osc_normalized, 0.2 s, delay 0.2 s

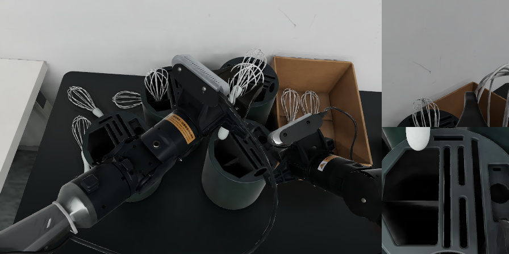R 350 -95 238, 53 40 -75, 60 -80 0, 0. L 394 -1 398, 78 -62 -9, -62 -79 2, 46. Camera 86 44 800, 47 6 -88, 13 -99 0

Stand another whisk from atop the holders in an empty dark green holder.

[-0.002, -0.001, -0.039, 0.000, 0.000, 0.000, 1.00, 0.000, 0.000, 0.000, 0.007, 0.010, -0.012, 0.19]
